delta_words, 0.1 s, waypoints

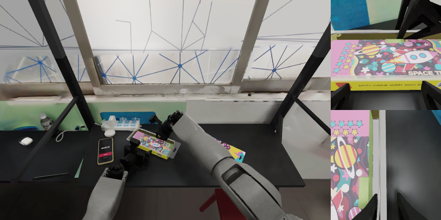R -43 713 615, -49 84 24, 45 1 90, 24. L -123 710 523, 41 36 84, 90 0 -44, 88. Base. Camera 747, 0 64 76, 100 1 0

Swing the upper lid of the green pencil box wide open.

R left 4 up 3 away 1 tipaway 0 open 1 L right 0 tipaway 0 open 1 B500500500
